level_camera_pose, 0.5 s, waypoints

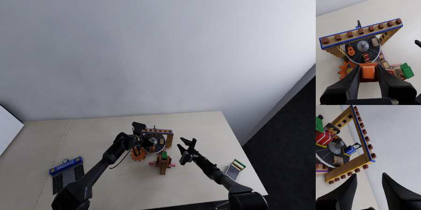R 161 761 407, -57 18 80, 31 -85 41, 45. L -59 705 389, 31 82 47, 92 -15 -36, 31. Camera 971, 2 72 69, 100 -2 0
R540690352443518580531415541045 L485676347531582547592485464031

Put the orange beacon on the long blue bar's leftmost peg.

L473676369510583556599496488019
